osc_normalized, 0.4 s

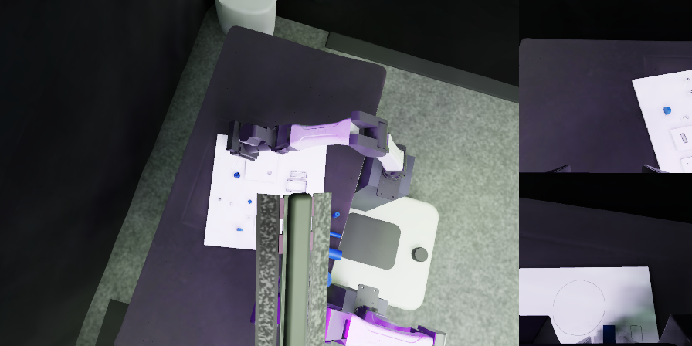R 521 -180 25, 68 10 -72, 15 -99 0, 33. L 334 245 212, 74 -2 -68, -3 -100 0, 73. Camera 382 144 1338, 5 -20 -98, -97 -25 1

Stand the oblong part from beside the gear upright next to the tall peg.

[0.000, 0.006, -0.003, 0.003, 0.001, 0.000, 0.13, 0.000, 0.000, 0.000, 0.000, 0.000, 0.000, -0.98]
